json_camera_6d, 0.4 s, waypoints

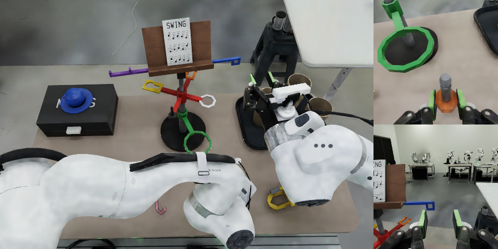R 197 -123 747, -16 -83 53, 99 -14 8, 45. L 104 155 970, -6 -35 94, 100 0 6, 35. Camera 982, -1 -54 -84
{"right": {"position": [0.197, -0.123, 0.747], "rotation": [-0.004, -0.540, -0.842, 0.987, -0.140, 0.085], "gripper": 0.045}, "left": {"position": [0.104, 0.155, 0.970], "rotation": [0.019, -0.938, -0.347, 0.998, -0.002, 0.060], "gripper": 0.035}}

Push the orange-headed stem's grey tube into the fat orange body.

{"right": {"position": [0.197, -0.123, 0.746], "rotation": [-0.005, -0.542, -0.841, 0.987, -0.140, 0.085], "gripper": 0.045}, "left": {"position": [0.033, 0.162, 0.876], "rotation": [0.209, -0.976, 0.061, 0.972, 0.214, 0.096], "gripper": 0.000}}
